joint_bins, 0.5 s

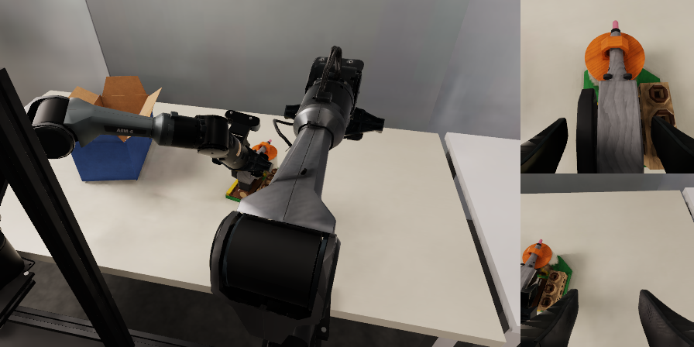R joints -6 55 -52 2 49 -2, 266 -319 269, 70 -7 -71, -10 -100 1, 54. L joints -56 128 -103 39 50 -69, 339 -134 96, 62 -13 -77, -23 -97 -3, 76. Camera -316 -294 630, 75 15 -64, 20 -98 1

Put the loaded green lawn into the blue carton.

128 128 128 128 128 128 138 128 128 127 128 128 128 195
